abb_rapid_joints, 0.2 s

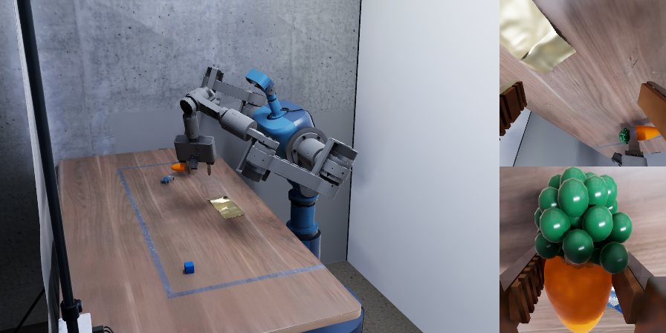R joints 41 49 -115 -84 -94 81, 430 -278 40, 20 -4 -98, 14 99 -1, 33. L joints -51 100 -40 -133 97 -118, 448 32 132, -19 -33 -92, 87 -50 1, 68. Base. Camera 859 1715 778, -32 -88 -34, -94 34 0
T_ROB_R: MoveAbsJ [41.2,48.6,-114.6,-84.3,-94.0,81.0], vmax, fine, tool0;
T_ROB_R: g_MoveTo 32.7;
T_ROB_L: MoveAbsJ [-51.0,100.0,-40.3,-132.8,97.3,-118.1], vmax, fine, tool0;
T_ROB_L: g_MoveTo 68.0;
Set_base [0.0,0.0,0.0];

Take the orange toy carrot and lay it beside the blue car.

T_ROB_R: MoveAbsJ [38.4,48.1,-115.7,-86.9,-93.1,81.6], vmax, fine, tool0;
T_ROB_R: g_MoveTo 0.0;
